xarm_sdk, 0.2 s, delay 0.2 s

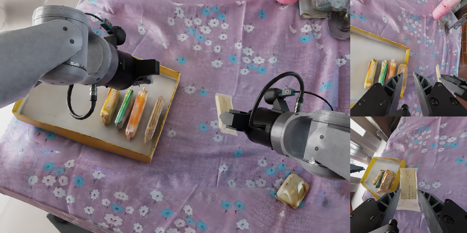R 408 -157 114, 48 47 -74, 4 -85 -52, 33. L 466 12 155, 22 -45 -87, -13 -89 43, 22. Camera 101 -4 859, 39 -5 -92, -3 -100 4
right.set_servo_cartesian([408.0, -157.3, 113.9, -145.0, -25.5, -14.1])
right.set_gripper_position(344)
left.set_servo_cartesian([466.4, 12.0, 155.4, 153.6, -14.8, -1.0])
left.set_gripper_position(225)

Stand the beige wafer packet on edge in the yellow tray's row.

right.set_servo_cartesian([423.7, -120.2, 134.3, -137.4, -23.5, -18.3])
right.set_gripper_position(313)
left.set_servo_cartesian([460.0, -14.2, 169.3, 143.7, -13.3, 5.0])
left.set_gripper_position(216)
